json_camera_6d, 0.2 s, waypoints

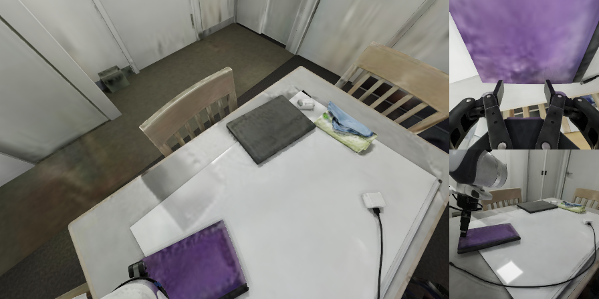R -189 353 375, -26 55 79, 38 81 -44, 64. Camera 544, 0 -45 -89
{"arm": {"position": [-0.189, 0.353, 0.375], "rotation": [0.887, -0.189, 0.421, 0.380, 0.815, -0.437], "gripper": 0.064}}

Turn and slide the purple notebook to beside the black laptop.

{"arm": {"position": [-0.201, 0.370, 0.368], "rotation": [0.891, -0.220, 0.398, 0.389, 0.823, -0.415], "gripper": 0.088}}
